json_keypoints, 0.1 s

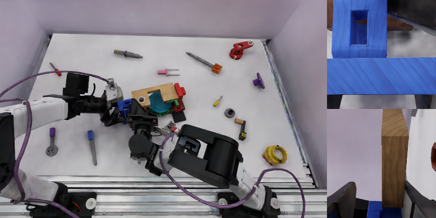R 323 83 104, 100 -7 1, 1 -1 -100, 39. L 317 141 52, 22 -82 -52, -96 -27 3, 60. Camera -2 3 704, 46 -3 -89, 0 -100 3
{"right": {"points": [203.5, 91.3, 102.9, 323.0, 83.4, 133.4, 323.3, 82.7, 74.0]}, "left": {"points": [290.7, 239.5, 114.9, 278.4, 129.7, 53.3, 355.4, 151.5, 51.0]}}

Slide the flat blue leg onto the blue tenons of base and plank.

{"right": {"points": [202.8, 91.5, 103.1, 322.5, 85.4, 133.9, 322.8, 84.7, 73.8]}, "left": {"points": [298.9, 234.9, 113.1, 308.5, 130.7, 51.2, 345.7, 141.3, 51.3]}}
